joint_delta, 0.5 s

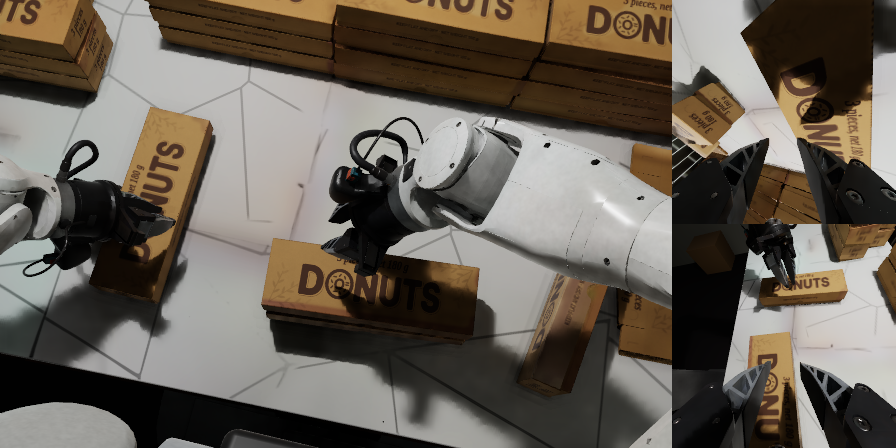R joints -147 66 132 -107 93 17 30, 329 44 188, -16 54 -83, 99 3 -17, 35. L joints 64 7 -30 -109 95 -27 25, 325 294 96, 30 -53 -79, 43 82 -38, 34. Camera 106 -7 1073, 26 6 -96, 23 -97 0

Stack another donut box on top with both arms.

R371641585562533465295505 L520412390702925690833506
